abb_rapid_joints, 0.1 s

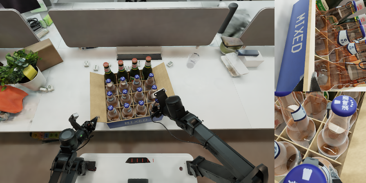R joints 33 71 52 -21 0 0, 312 -101 182, 63 42 -66, 55 -84 -1, 42. L joints -6 19 14 -15 17 -55, 234 226 154, 84 -40 -37, 9 -56 82, 4. Camera -8 2 896, 48 0 -87, 0 -100 0
T_ROB_R: MoveAbsJ [33.1,71.2,51.8,-20.9,-0.2,0.1], vmax, fine, tool0;
T_ROB_R: g_MoveTo 41.7;
T_ROB_L: MoveAbsJ [-5.9,19.1,13.6,-14.6,17.4,-54.8], vmax, fine, tool0;
T_ROB_L: g_MoveTo 4.1;

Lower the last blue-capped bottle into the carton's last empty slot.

T_ROB_R: MoveAbsJ [33.1,71.5,51.3,-20.4,-0.5,-0.1], vmax, fine, tool0;
T_ROB_R: g_MoveTo 0.0;
T_ROB_L: g_MoveTo 0.0;
